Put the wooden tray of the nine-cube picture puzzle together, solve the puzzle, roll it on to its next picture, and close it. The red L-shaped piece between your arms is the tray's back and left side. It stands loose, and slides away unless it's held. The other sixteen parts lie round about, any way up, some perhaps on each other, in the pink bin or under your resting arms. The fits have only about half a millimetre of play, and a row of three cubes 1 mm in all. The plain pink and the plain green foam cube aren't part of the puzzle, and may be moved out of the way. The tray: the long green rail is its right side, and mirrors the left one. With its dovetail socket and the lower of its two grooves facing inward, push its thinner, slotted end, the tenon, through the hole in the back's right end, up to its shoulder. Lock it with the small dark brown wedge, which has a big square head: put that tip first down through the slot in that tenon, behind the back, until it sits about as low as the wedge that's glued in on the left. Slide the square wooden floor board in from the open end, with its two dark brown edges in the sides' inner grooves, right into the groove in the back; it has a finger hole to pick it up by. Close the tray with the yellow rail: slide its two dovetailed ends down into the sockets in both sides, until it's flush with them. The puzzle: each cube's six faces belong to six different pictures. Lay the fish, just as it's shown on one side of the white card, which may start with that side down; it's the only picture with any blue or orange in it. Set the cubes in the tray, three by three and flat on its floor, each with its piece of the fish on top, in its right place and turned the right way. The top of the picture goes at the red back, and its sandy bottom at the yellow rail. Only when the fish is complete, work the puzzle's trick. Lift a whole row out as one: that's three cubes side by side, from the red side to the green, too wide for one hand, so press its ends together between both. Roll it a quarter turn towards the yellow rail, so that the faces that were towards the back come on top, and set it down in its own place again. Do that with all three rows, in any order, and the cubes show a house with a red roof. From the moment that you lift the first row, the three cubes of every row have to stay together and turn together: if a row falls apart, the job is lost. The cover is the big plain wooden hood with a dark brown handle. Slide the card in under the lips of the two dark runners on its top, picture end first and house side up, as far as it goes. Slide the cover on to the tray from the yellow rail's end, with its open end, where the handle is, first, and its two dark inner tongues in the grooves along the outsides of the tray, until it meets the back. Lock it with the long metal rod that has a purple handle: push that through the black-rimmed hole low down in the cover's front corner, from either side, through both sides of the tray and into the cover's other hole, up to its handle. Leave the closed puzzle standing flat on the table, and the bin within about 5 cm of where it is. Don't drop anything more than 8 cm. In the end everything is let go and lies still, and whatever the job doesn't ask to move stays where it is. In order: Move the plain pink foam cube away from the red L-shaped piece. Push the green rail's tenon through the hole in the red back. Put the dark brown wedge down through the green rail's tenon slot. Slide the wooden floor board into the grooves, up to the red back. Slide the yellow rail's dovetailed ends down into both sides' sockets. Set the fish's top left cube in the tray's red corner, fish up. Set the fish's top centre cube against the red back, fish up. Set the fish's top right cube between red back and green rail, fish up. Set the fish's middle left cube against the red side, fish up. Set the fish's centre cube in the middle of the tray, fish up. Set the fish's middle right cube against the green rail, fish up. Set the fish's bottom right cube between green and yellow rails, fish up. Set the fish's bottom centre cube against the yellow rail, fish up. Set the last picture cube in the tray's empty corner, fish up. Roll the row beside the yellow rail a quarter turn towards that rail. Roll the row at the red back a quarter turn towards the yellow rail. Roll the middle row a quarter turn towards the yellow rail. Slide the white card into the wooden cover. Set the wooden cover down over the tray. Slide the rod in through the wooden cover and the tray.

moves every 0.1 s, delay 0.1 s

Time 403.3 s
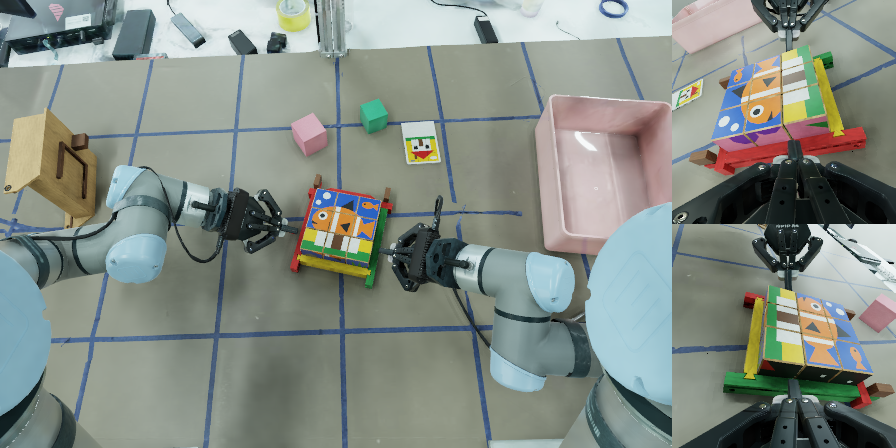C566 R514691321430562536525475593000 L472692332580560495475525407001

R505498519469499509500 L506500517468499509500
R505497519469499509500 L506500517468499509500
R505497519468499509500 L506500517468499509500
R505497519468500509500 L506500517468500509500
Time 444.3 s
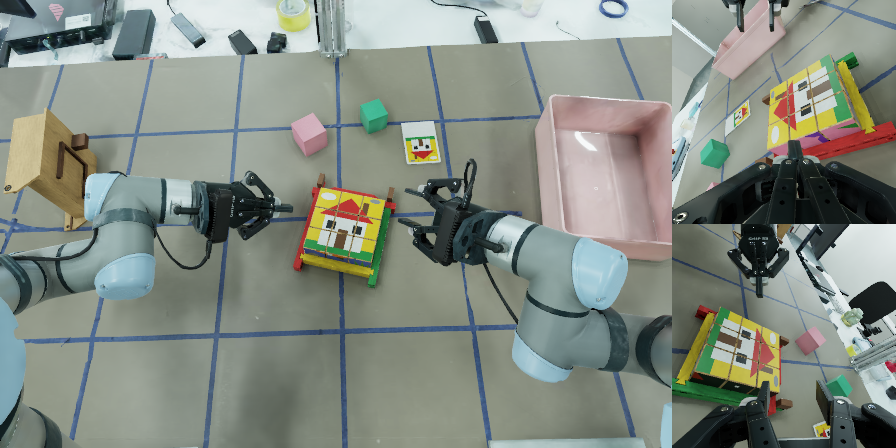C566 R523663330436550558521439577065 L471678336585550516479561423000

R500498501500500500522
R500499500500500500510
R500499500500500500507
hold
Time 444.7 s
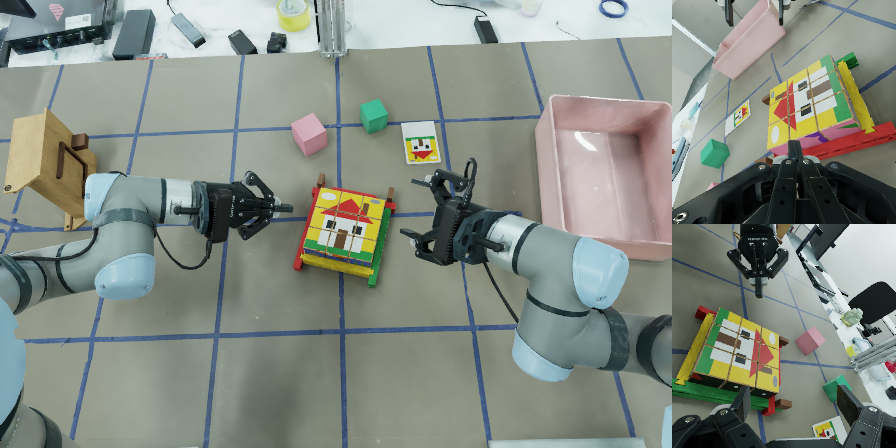C566 R523663331436550558521439577087 L471678336585550516479561423000

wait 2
R501500502500500499500
R502504509501499497500
R505509519501497493500
R508515531502495489500
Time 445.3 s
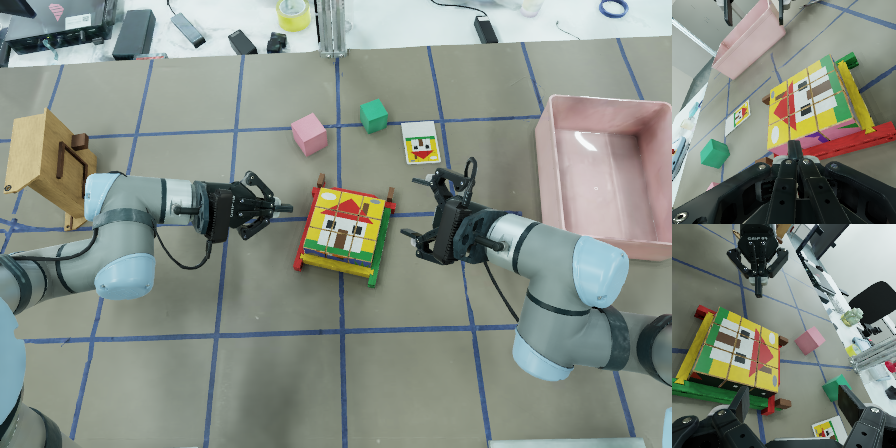C566 R523663332436551558520439576087 L471678336585550516479561423000

R510522542502493484500
R513528553503490480500
R515533562503487475500
R517537569503484472500
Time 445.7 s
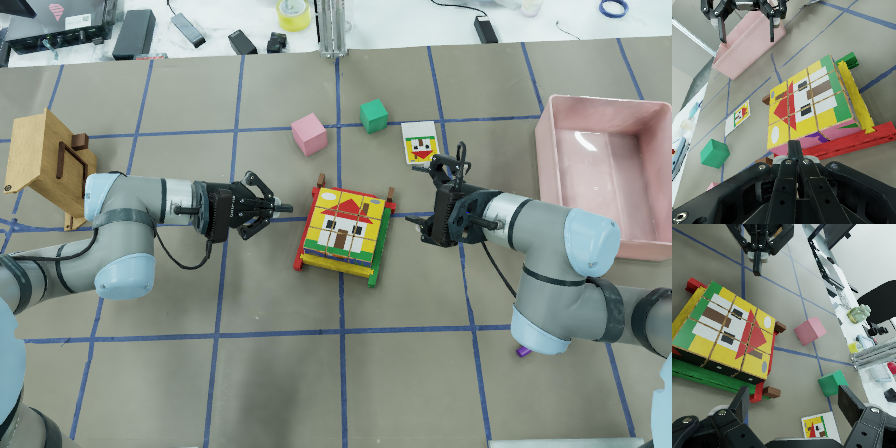C566 R526668342440558555507435576087 L471678336585550516479561423000

R517540573502481468500
R518541575502477466500
R517541574501474464500
R517540572500470463500
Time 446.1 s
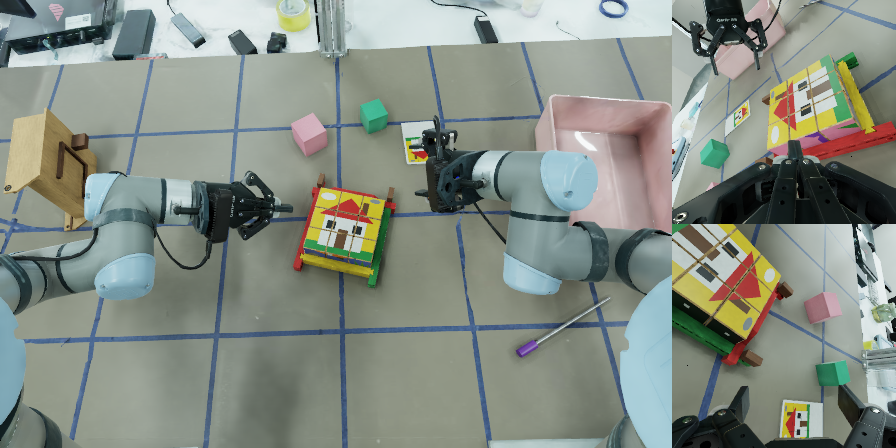C566 R530678360450572547477436573087 L471678336585550516479561423000

R516538568499466463500
R515535563497463463500
R514532557496461464500
R513527551494459465500
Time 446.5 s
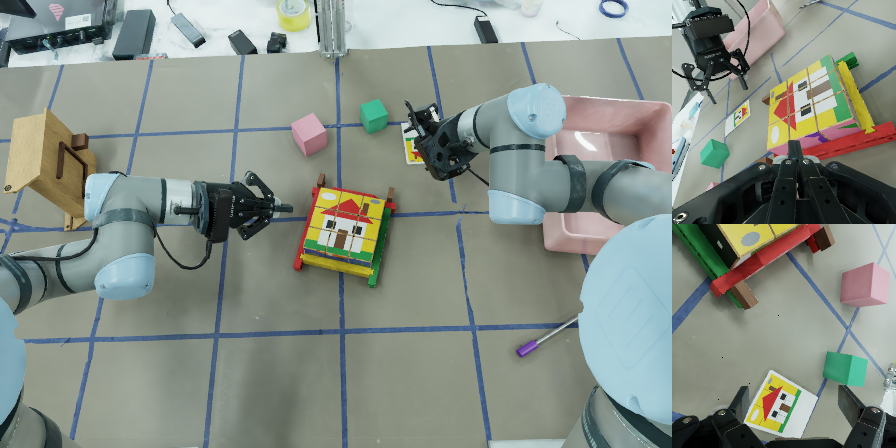C566 R535688378465588532435452560087 L471678336585550516479561423000

R512522544493458467500
R511517537491457470500
R510513531490458472500
R509509525490460475500
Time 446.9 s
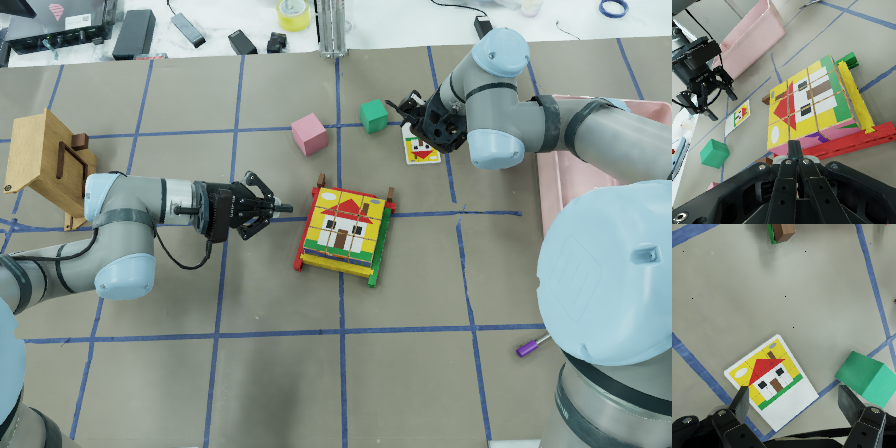C566 R538692387479596518411473538087 L471678336585550516479561423000

R508505519490462478500
R507502515490466482500
R505500511491471485500
R504500508492476488500
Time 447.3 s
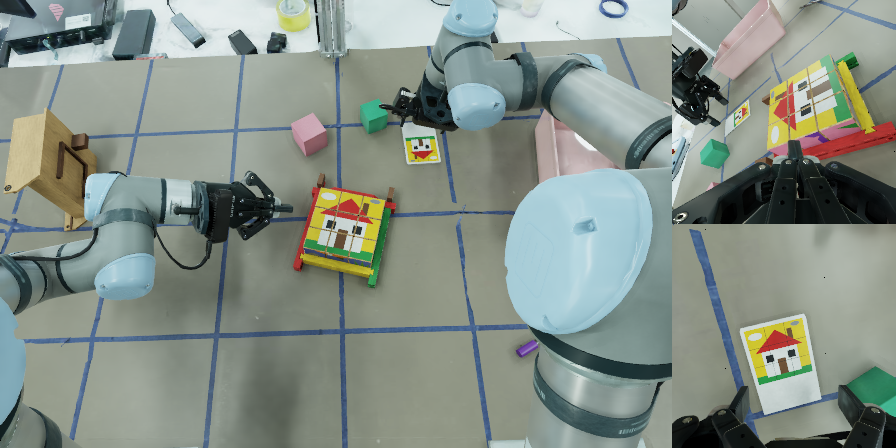C566 R540693392493600506401492510087 L471678336585550516479561423000

R502500505494483491500
R501500503496489495500
R500501501498494497500
R500501501499497498500
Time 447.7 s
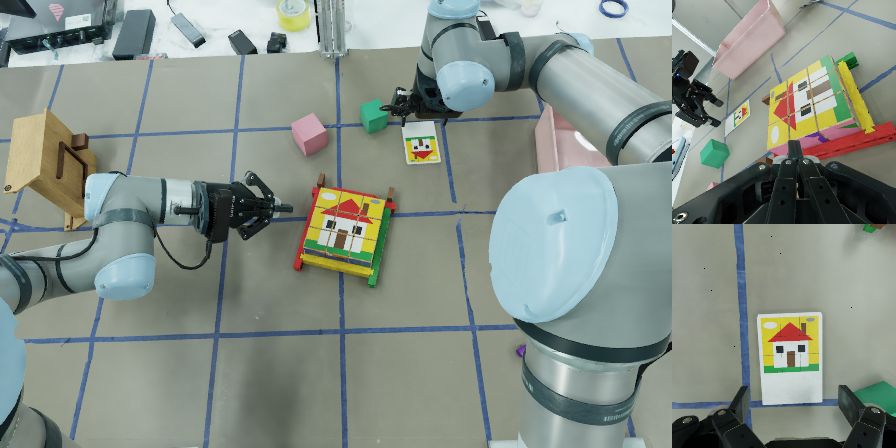C566 R541692393499600501400499497087 L471678336585550516479561423000

hold
hold
R499502500
R499502500
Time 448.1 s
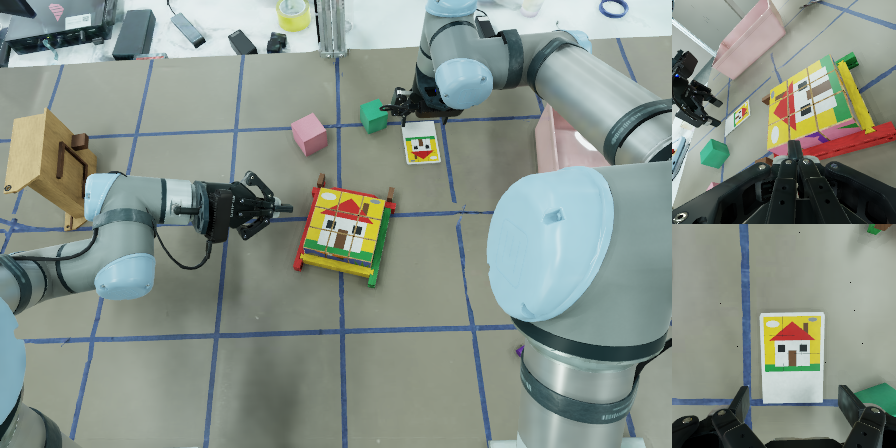C566 R541692393500600501400500496087 L471678336585550516479561423000

R499502500
hold
hold
hold
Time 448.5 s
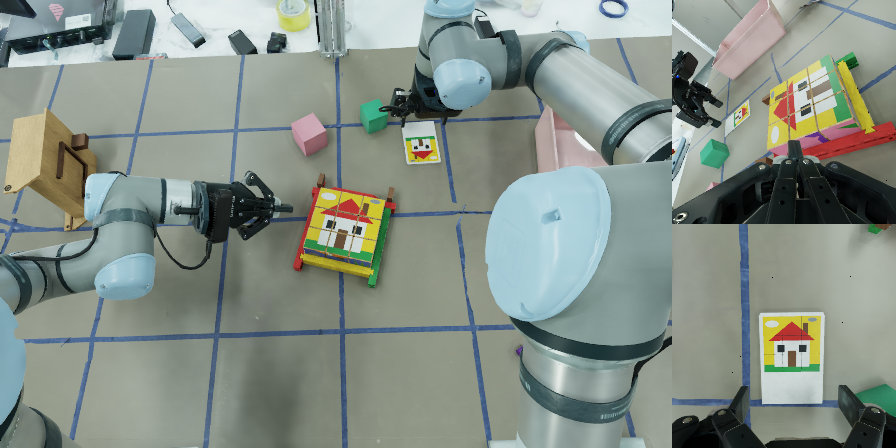C566 R540693393500600500400500496087 L471678336585550516479561423000

hold
hold
L500498500500501500540
L500496500500501500540
L500496500500501500540
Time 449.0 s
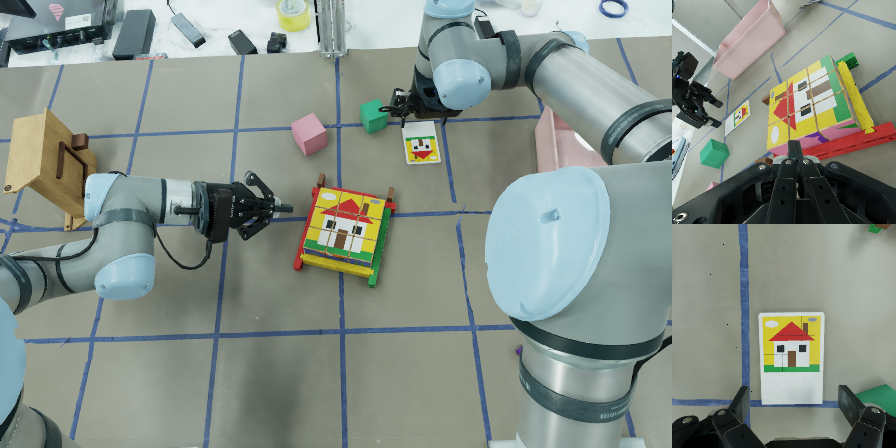C566 R540693393500600500400500496087 L471678336585550516479560423000

L500496501500500500540
L500497501500500500537
L500498501500500500521
L500498501500500500510
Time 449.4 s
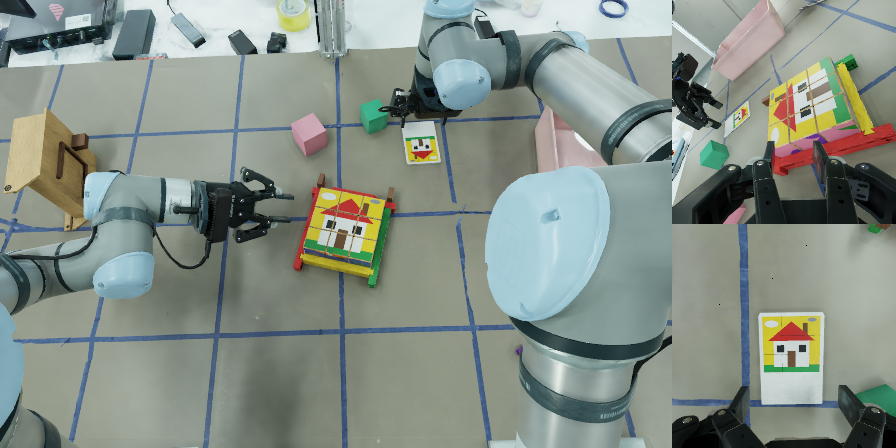C566 R540693393500600500400500496087 L471678336585550516479560423040

L500498501501500500510
L500498501
L500499501
hold
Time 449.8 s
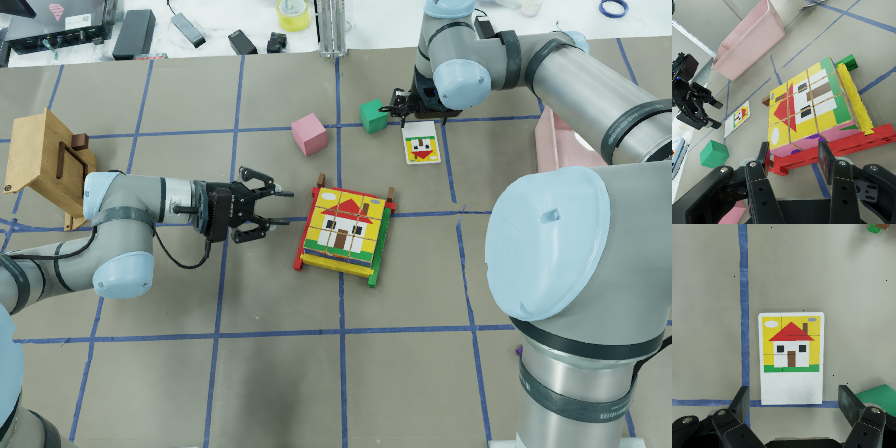C566 R540693393500600500400500496087 L471677336585550516479560423050

hold
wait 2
L498500502499500501500
L493502506498499505500
L484505512495497510500
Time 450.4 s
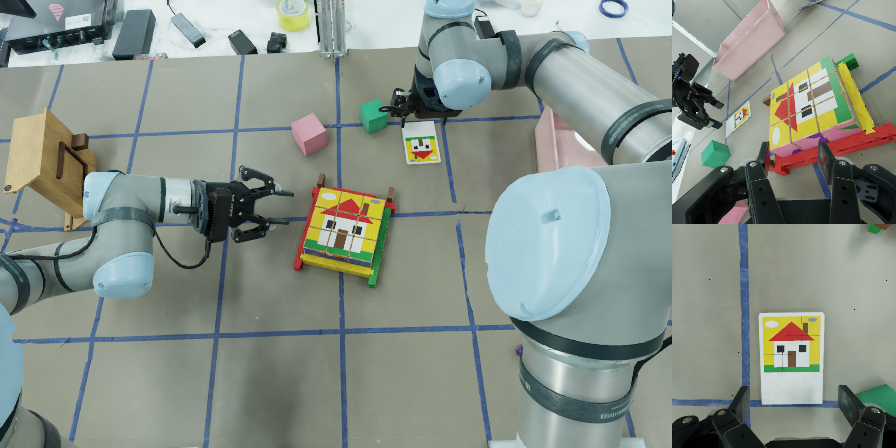C566 R540693393500600500400500496087 L471678336585550516479560423050

L473507520493495517500
L461507526491493524500
L448504532490490529500
L436498536489488534500
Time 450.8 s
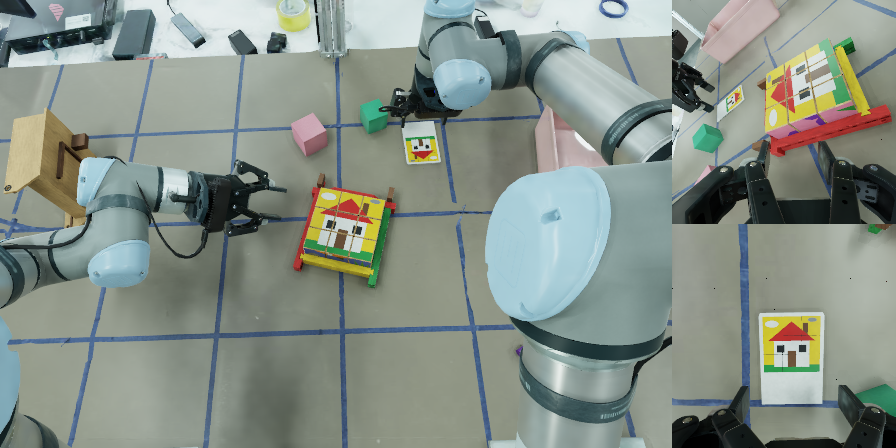C566 R540693393500600500400500496087 L464680341576563516474552419050

L425490539489485537500
L416480539490482539500
L411469538491480539500
L410460535493478538500
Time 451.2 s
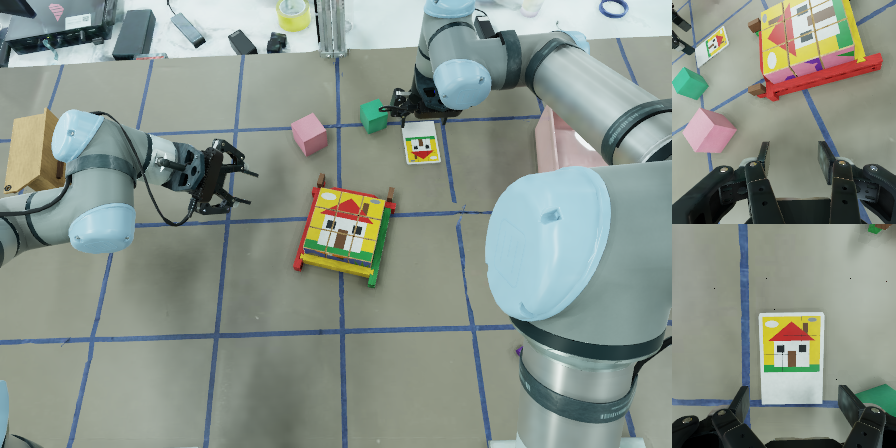C566 R540693393500600500400500496087 L446678350551584517471535411050

L413454530495478536500
L421451524497480532500
L433454518499483526500
L450463513500487519500
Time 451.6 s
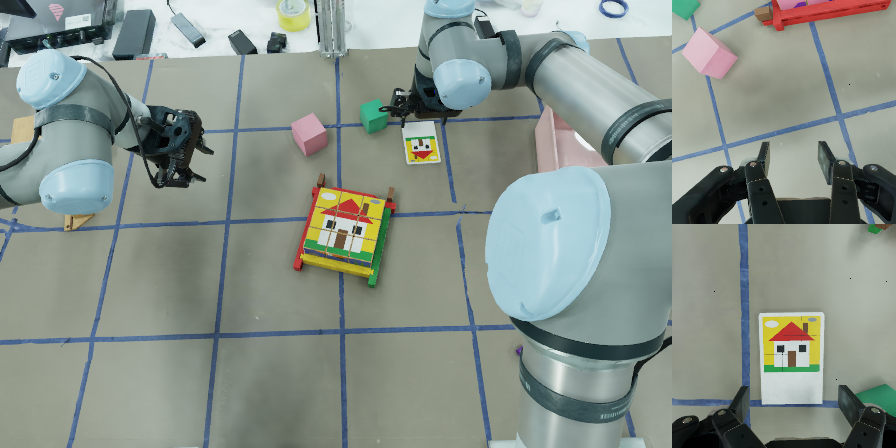C566 R540693393500600500400500496087 L424667358519596520479523405050

L468474508500491512500
L481484505500495507500
L491490503500497504500
L495494501
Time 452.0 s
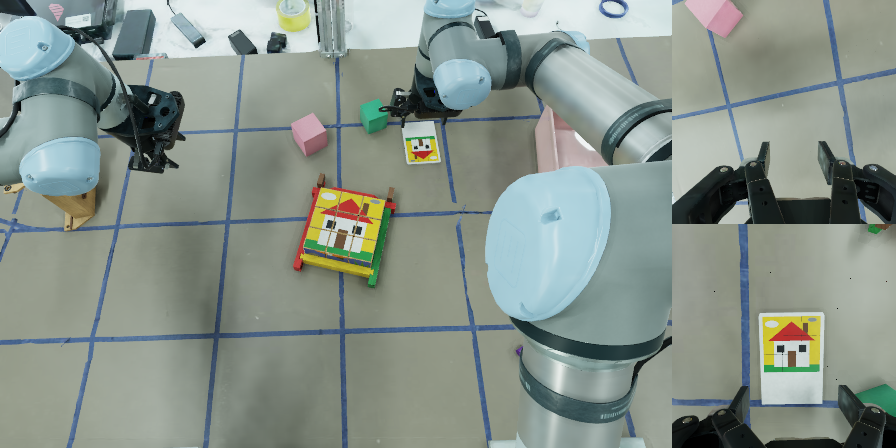C566 R540693393500600500400500496087 L418662359510597520483522404050

L498496501
L499497500
L500498500
L500498500
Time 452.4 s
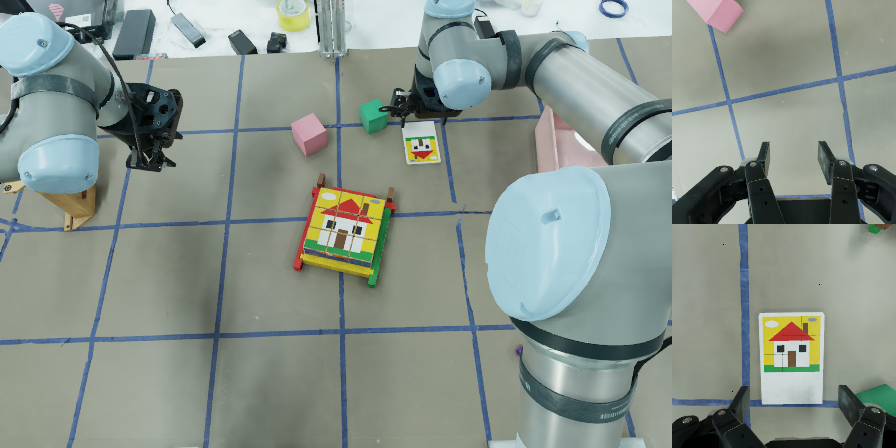C566 R541693393500600500400500496087 L418661360509597521483522404050

L500498501
L500498501
L500498501
L500498501
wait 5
L497501501500500501500
L488506504498497504500
L475512509495494509500
L459519515492490515500
L444525520489486521500
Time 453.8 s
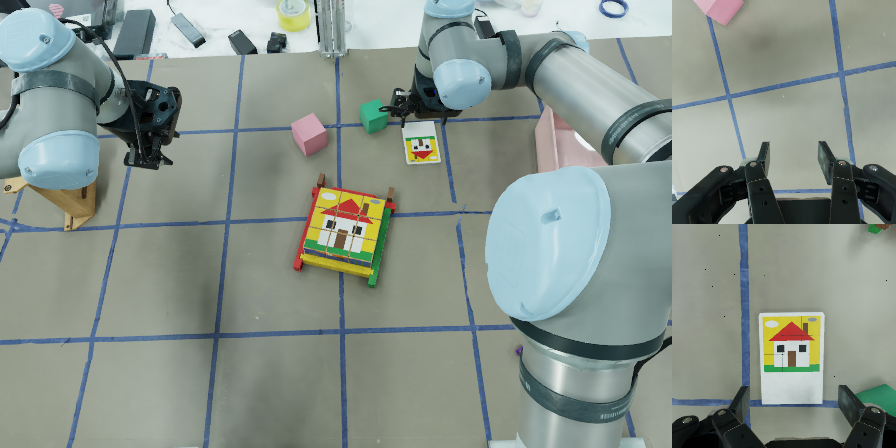C566 R541693393500600500400500496087 L413663362502598518486518403050

L431528525487482526500
L421528528486480531500
L415526530486479535500
L413523532488480537500
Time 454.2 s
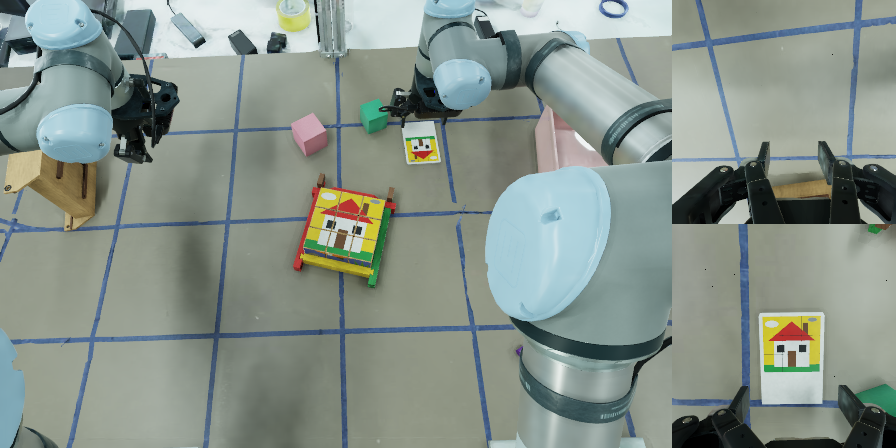C566 R541693393500600500400500496087 L397669367480598507497506400050

L415518532489481539500
L420513532491484538500
L429508531493486537500
L440504528495489533500
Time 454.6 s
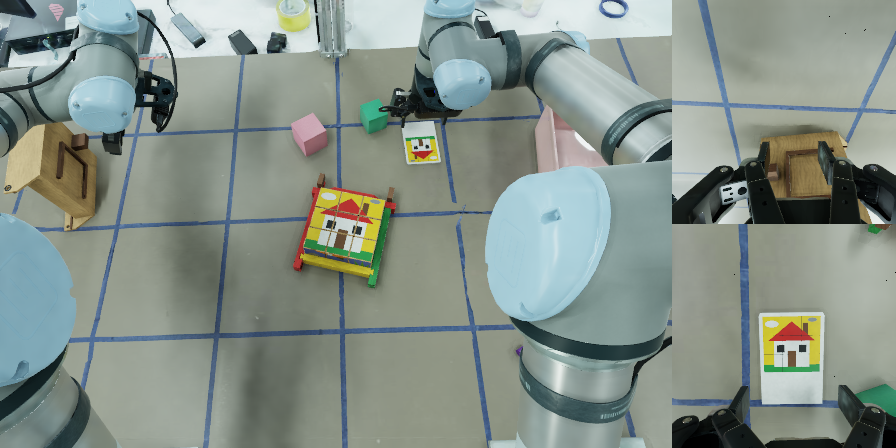C566 R541693393500600500400500496087 L377673375450586493512499401050

L452502524496492528500
L466501518497494521500
L479501512498497513500
L488501507499498508500
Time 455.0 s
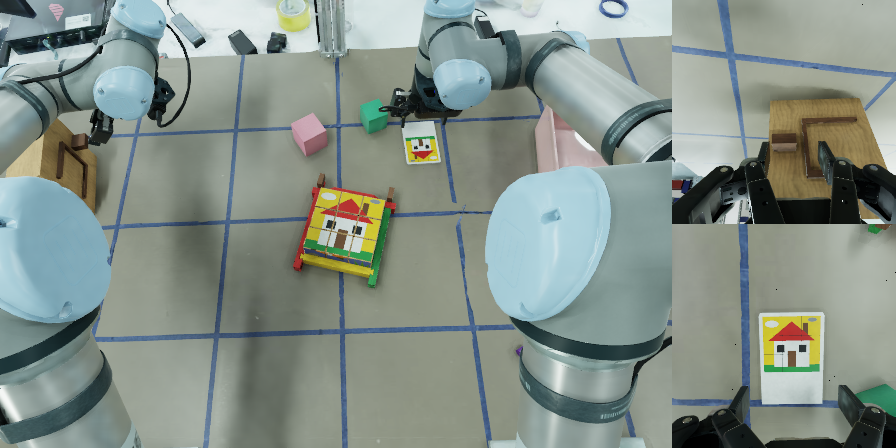C566 R541693393500600500400500496087 L366673380433573487519499402050

L494501504499499504500
L497502502
L499502501
L499502500
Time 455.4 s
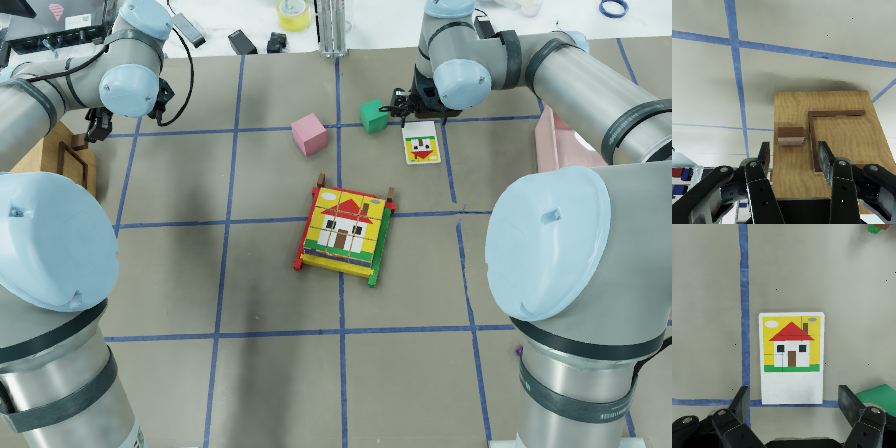C566 R541693393500600500400500496087 L365673381430570486520500402050

L500502500
L500502499
L500502499
L500502499
L500502500
L500502500
L500502500
L500502500
L500502500
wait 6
L491508498
L474523495
L466531493
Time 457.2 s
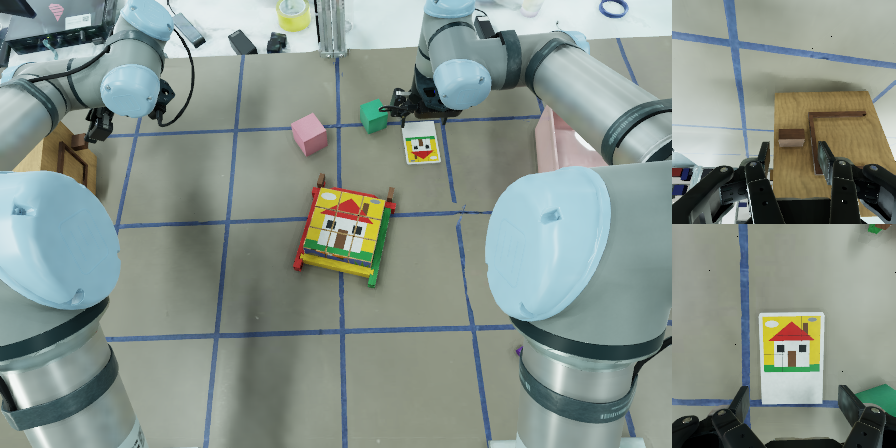C566 R541693393500600500400500496087 L364674382430570486520500402050

L469529493
L478521495
L487512496
L493507498
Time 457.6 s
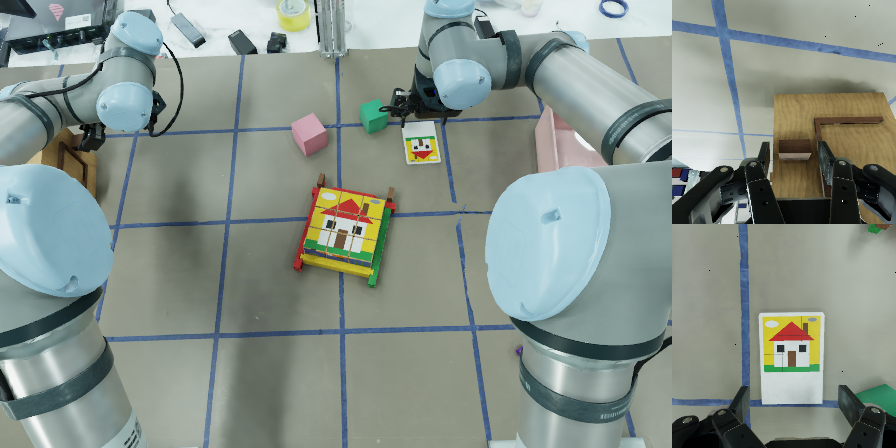C566 R541693393500600500400500496087 L357680380430570486520500402050

L497503498
L498502499
L499501499
L499501499
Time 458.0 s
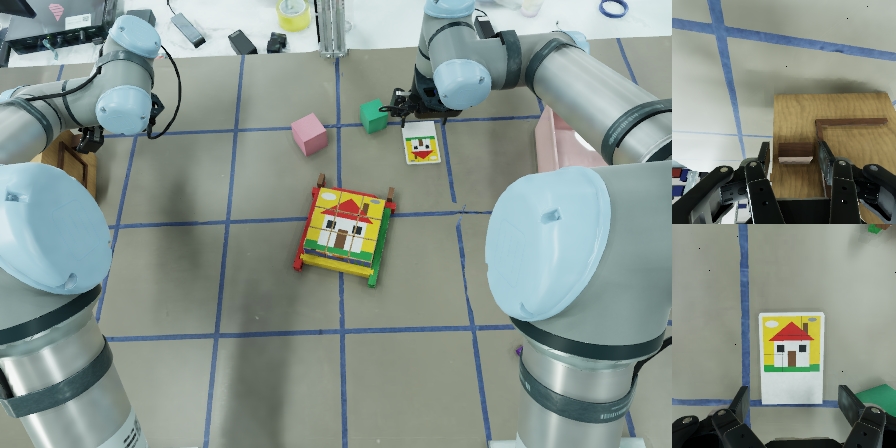C566 R541693393500600500400500496087 L356681380430570486520499402050

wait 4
L500501499501500500460
L500501499501500500460
L500500500501500500460
hold
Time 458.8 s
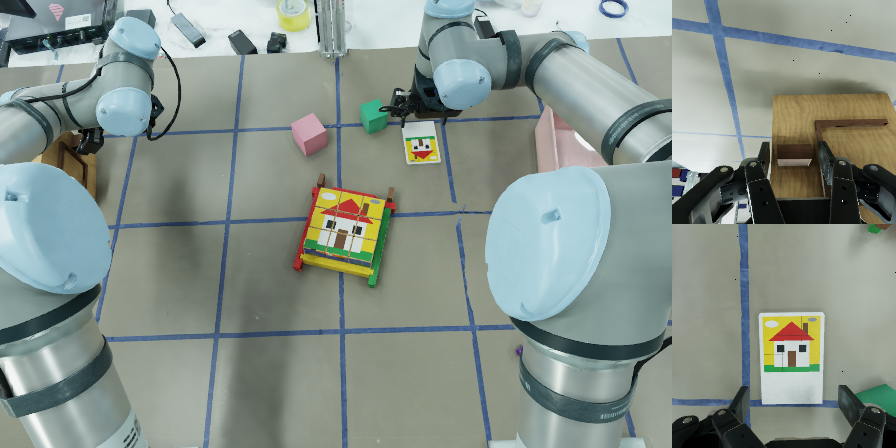C566 R541693393500600500400500496087 L356682380430570486520500402037

L500498500500500500463
L500498500500500500468
L500498500500500500468
L500498500500500500468
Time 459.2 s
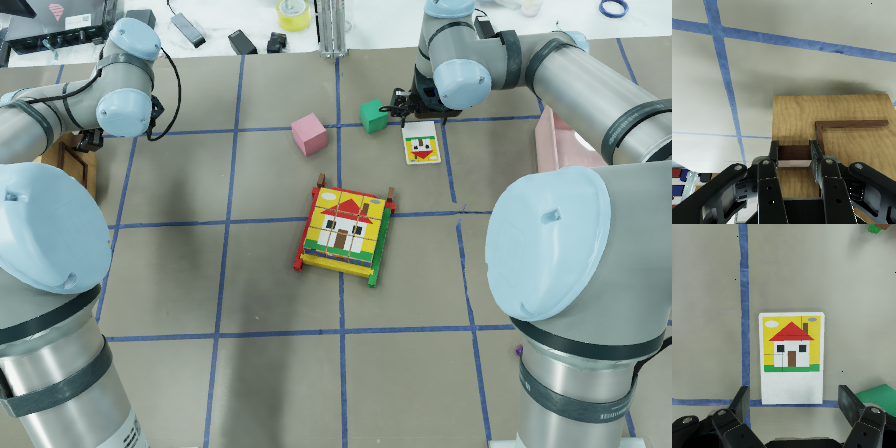C566 R541693393500600500400500496087 L356682380430570485520499402033

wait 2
L501498501
L501498501
L501490501
L501482501
L502465500
L504451499
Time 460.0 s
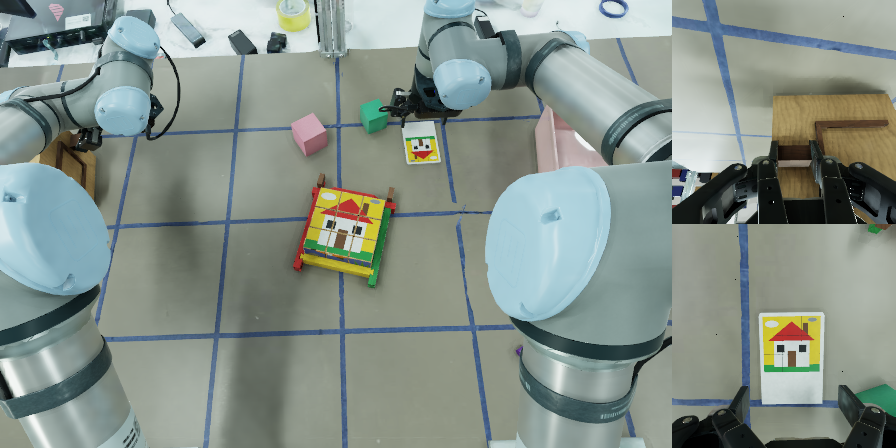C566 R541693393500600500400500496087 L356679379430570485520499402033

L511440495
L518433491
L526430487
L531428483
